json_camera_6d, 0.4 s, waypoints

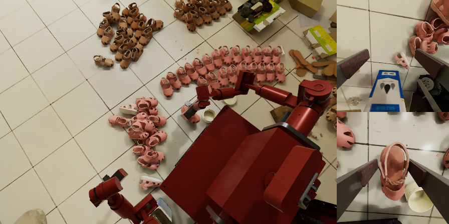R 126 -12 1135, -16 9 98, 71 -68 18, 58. L -257 357 895, -2 23 97, 67 -72 18, 94. Camera 1192, 0 -26 -97
{"right": {"position": [0.126, -0.012, 1.135], "rotation": [-0.686, -0.726, -0.050, 0.709, -0.682, 0.178], "gripper": 0.058}, "left": {"position": [-0.257, 0.357, 0.895], "rotation": [-0.739, -0.659, 0.141, 0.674, -0.717, 0.180], "gripper": 0.094}}

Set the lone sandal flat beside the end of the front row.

{"right": {"position": [0.156, -0.146, 1.163], "rotation": [-0.612, -0.790, -0.039, 0.776, -0.609, 0.163], "gripper": 0.017}, "left": {"position": [-0.257, 0.357, 0.895], "rotation": [-0.738, -0.659, 0.141, 0.674, -0.716, 0.181], "gripper": 0.094}}
